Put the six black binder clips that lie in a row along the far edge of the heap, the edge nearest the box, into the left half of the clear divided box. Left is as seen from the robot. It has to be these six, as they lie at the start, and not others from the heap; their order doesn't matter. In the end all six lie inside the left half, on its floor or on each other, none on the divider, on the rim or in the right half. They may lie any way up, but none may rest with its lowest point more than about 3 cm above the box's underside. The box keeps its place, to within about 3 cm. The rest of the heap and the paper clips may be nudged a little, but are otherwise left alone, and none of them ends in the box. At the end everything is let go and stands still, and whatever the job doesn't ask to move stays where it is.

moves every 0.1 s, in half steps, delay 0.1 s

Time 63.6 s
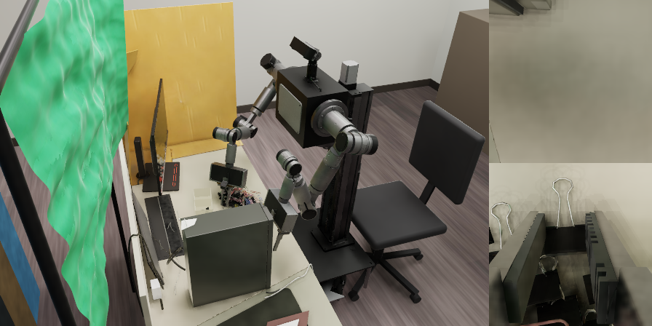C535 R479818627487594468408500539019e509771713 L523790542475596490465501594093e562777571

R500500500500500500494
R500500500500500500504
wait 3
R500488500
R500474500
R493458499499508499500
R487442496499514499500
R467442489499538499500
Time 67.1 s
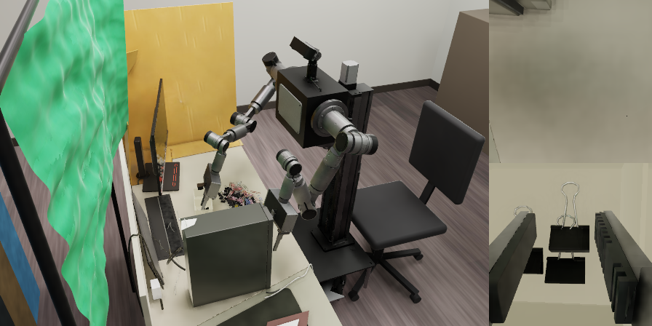C535 R455815620467594489486506599027e507751692 L523790542475596490465501594093e562777571

hold
R500488500
R500476500
R500462500
R500452500
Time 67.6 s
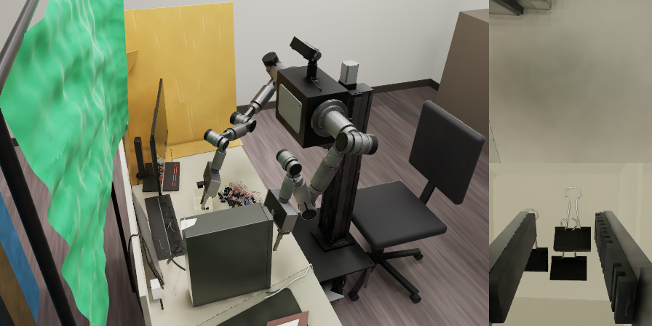C535 R455812620467594489486507599027e507751692 L523790542475596490465501594093e562777571

R500464500
R500480500
R510490507500482500500
R522496512501466501500
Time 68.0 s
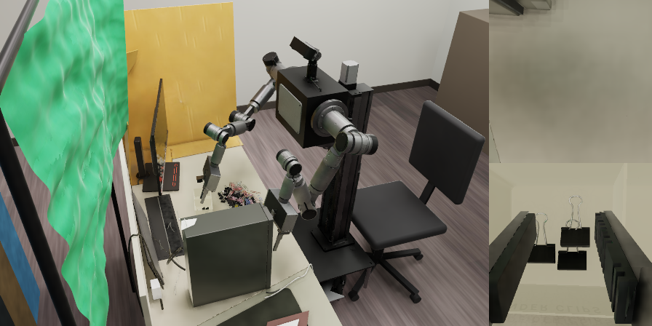C535 R455804619467594487483507598027e506750692 L523790542475596490465501594093e562777571

R533502520503448503500
R545502525504432501500
R548508531504428501500
R548506528503426503500e505544548
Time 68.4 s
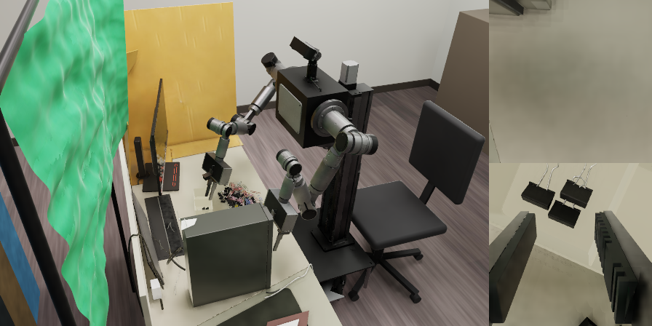C535 R463804623474594476442504581027e507760700 L523790542475596490465501594093e562777571

R548512528503426503500e503538544
R549518526503426503500
R535524524503444503500
R525526517501462501500
